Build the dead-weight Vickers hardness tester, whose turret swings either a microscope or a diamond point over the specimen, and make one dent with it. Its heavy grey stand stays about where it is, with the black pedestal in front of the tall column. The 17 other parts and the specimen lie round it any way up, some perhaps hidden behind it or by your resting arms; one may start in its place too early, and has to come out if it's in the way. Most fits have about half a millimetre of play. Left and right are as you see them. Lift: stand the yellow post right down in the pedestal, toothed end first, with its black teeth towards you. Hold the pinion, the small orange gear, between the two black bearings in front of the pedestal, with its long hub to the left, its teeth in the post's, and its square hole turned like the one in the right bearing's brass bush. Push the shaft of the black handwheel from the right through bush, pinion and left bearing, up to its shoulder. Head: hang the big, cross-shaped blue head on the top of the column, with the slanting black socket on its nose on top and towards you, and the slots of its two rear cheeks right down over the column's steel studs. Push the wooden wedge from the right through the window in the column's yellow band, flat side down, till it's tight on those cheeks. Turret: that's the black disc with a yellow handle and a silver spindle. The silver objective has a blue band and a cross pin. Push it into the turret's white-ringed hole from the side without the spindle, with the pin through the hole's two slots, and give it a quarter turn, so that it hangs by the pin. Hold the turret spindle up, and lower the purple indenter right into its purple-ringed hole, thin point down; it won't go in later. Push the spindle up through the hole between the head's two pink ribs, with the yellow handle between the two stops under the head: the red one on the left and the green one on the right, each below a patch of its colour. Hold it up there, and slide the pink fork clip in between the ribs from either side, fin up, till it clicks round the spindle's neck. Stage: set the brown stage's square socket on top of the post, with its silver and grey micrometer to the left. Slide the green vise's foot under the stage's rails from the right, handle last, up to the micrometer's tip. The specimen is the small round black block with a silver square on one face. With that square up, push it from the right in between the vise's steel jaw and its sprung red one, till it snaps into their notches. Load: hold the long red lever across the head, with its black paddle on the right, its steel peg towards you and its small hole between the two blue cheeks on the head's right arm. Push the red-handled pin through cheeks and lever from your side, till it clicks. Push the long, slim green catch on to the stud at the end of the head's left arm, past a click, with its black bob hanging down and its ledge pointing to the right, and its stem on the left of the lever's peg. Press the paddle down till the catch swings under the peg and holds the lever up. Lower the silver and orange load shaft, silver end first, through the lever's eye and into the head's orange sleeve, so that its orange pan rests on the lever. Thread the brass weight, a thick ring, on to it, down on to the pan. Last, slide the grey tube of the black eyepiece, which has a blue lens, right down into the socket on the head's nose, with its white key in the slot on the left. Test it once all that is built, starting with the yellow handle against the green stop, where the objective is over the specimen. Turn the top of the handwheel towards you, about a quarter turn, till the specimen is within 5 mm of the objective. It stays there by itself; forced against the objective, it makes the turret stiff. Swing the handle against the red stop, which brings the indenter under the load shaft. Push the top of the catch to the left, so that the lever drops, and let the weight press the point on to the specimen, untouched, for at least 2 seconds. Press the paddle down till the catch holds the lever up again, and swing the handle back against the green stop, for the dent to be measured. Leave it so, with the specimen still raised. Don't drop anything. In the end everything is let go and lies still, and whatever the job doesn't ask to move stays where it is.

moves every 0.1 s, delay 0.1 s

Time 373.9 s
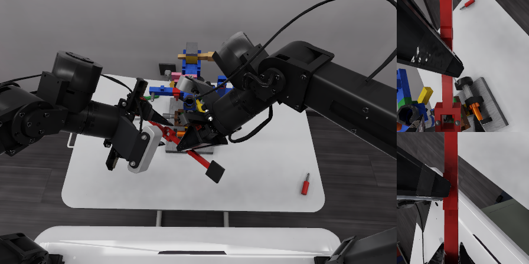C562 R492612300433571478563570532010 L485611309578561515462566435041

L483487496
L483488495
L490494496
L495498498492497500500
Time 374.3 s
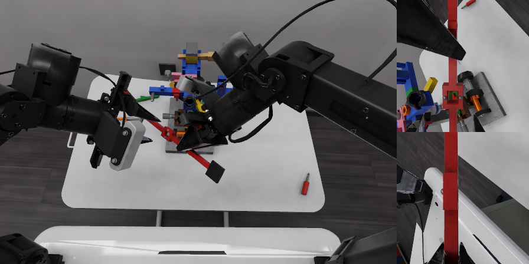C562 R492612300433571478563570532010 L479607309578560515462566435041

R500500500501500499491 L498499499485492500500
L498500500481489499500
L498501500479488499500
L498501500479488499500
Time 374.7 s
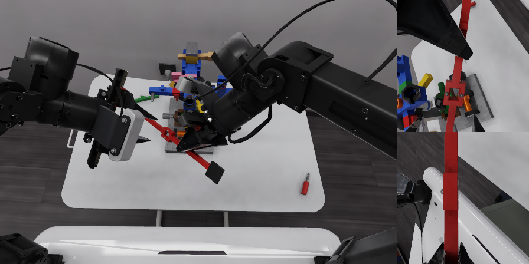C562 R492612300433571478564570533010 L479607309577562513469555423041

L498500499479487499500
L498500499479487499500
L499501499478487499500
L499501499478487499500
